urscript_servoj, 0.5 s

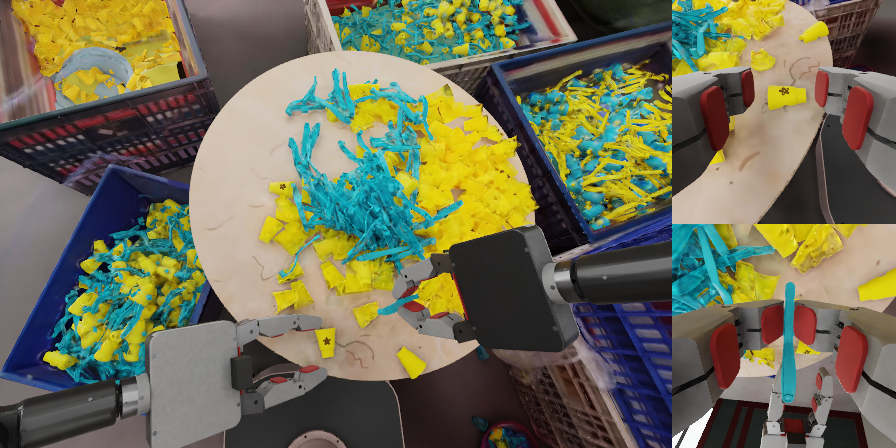R joints -62 84 -134 87 41 -85 -56, 411 -163 78, 0 42 -91, -98 -18 -8, 11. L joints -90 -91 123 -85 -51 55 77, 341 -4 50, 10 -84 -54, -99 -3 -14, 70. Camera 393 9 668, 27 -10 -96, -7 -99 9
servoj([-1.0783, 1.4664, -2.3405, 1.5127, 0.7187, -1.4860, -0.9854]) # right
rq_move(228) # right
servoj([-1.5706, -1.5910, 2.1424, -1.4880, -0.8952, 0.9594, 1.3448]) # left
rq_move(86) # left

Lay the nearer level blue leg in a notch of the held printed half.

servoj([-1.0676, 1.4702, -2.3370, 1.4989, 0.7246, -1.4870, -0.9875]) # right
servoj([-1.6268, -1.6587, 2.1508, -1.3093, -0.9263, 0.9009, 1.4378]) # left
rq_move(85) # left
